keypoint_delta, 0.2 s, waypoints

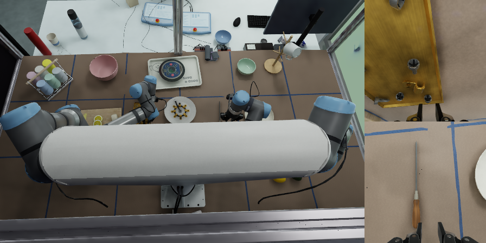R 304 1296 529, 0 100 0, 100 0 -5, 30. L -226 1404 548, -15 77 -62, 97 0 -23, 24. Camera 1438, 1 93 37, 100 -1 0

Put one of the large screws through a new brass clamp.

R500500500505500500496500500 L499505500495501500504500498
